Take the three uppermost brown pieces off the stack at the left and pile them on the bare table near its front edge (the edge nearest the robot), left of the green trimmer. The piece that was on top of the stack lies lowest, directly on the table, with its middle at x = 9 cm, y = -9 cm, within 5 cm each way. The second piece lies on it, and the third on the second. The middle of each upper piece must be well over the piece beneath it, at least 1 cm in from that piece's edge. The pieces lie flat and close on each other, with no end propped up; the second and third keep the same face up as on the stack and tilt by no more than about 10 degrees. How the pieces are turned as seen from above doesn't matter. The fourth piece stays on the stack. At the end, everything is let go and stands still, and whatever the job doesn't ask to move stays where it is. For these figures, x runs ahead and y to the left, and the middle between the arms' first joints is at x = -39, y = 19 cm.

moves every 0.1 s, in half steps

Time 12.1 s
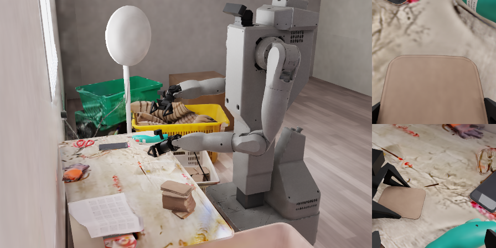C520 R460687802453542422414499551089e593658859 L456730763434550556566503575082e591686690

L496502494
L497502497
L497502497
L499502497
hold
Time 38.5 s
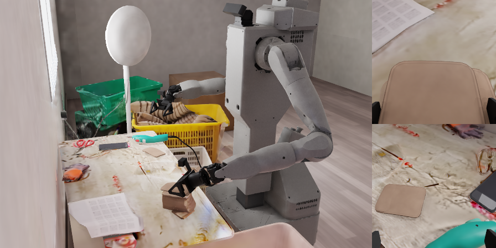C520 R460687802453542422414499551089e593658859 L488708620421549537543503590089e636665624

L501500498500500500485
L500500500500500500485
L500500500500500500491
L500500500500500500493
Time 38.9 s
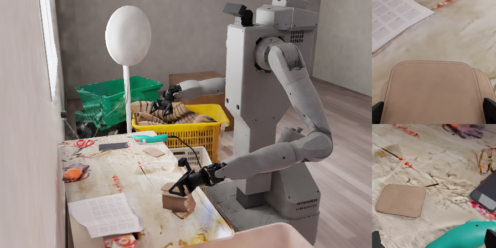C520 R460687802453542422414499551089e593658859 L488708620421550537543502590082e636665624

L500500500500500500493
L500500500500500500493
L500488500
L500478500
L499460508
L497446509
L497462508
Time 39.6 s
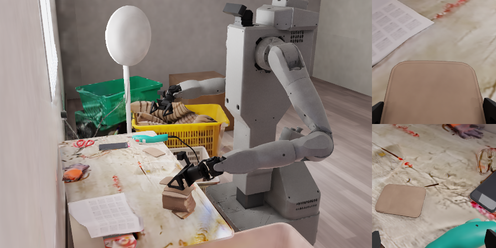C520 R460687802453542422414499551089e593658859 L487700621421549537544503590082e636664623

L502488505
L504502501
L503504503
L503504503
L505504504
L504504501
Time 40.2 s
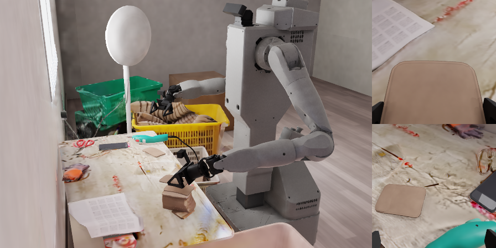C520 R460687802453542422414499551089e593658859 L487700621421549536543503590082e636664623

L504504501
hold
hold
L494498530500502500490
L486498557
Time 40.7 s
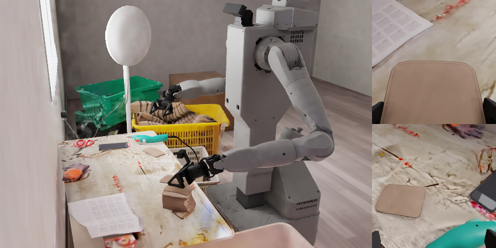C520 R460687802453542422414499551089e593658859 L487700624421550536543503590082e636664623

L481496576500506500490
L478494579
L475490572499504504490
L475490570
